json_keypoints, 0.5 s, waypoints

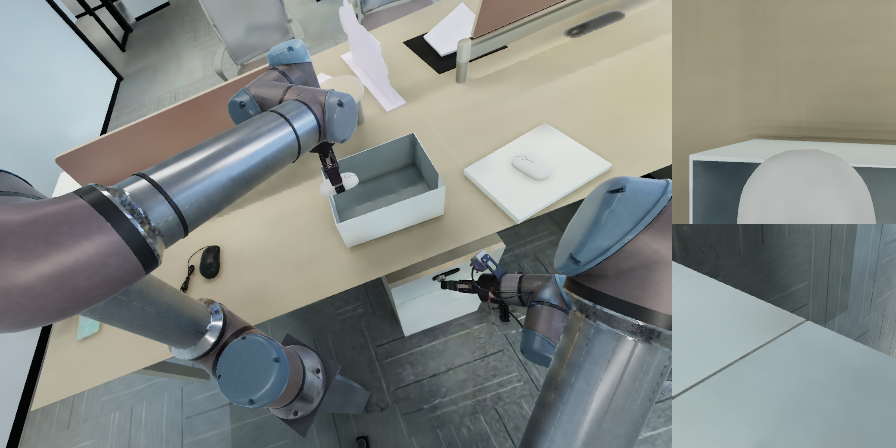R 414 79 121, -7 83 -56, -47 46 75, 0. L 445 372 440, -15 -17 -97, 70 68 -23, 58. Camera 88 -1 1012, 35 45 -82, 49 -84 -25
{"right": {"points": [423.0, -20.3, 187.9, 418.9, 74.1, 113.4, 409.5, 83.4, 128.3]}, "left": {"points": [462.9, 392.9, 557.3, 471.9, 398.8, 431.6, 417.5, 346.1, 449.3]}}

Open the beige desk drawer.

{"right": {"points": [422.9, -20.3, 187.9, 419.0, 74.2, 113.5, 409.5, 83.5, 128.5]}, "left": {"points": [482.1, 358.9, 560.3, 472.8, 350.1, 439.5, 446.4, 324.8, 449.3]}}
